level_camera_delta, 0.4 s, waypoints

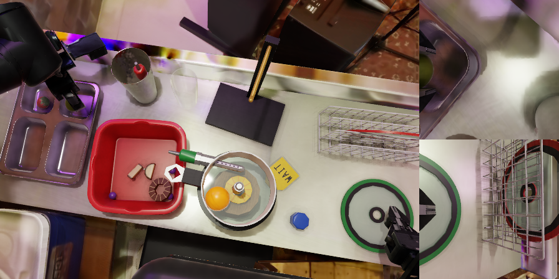R 429 734 -10, 11 69 71, 99 0 -15, 0. L -353 751 282, -3 99 -14, 57 -10 -82, 41. Camera 802, 0 97 23, 100 0 0

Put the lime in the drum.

R500500500500500500500 L525413505500500500495
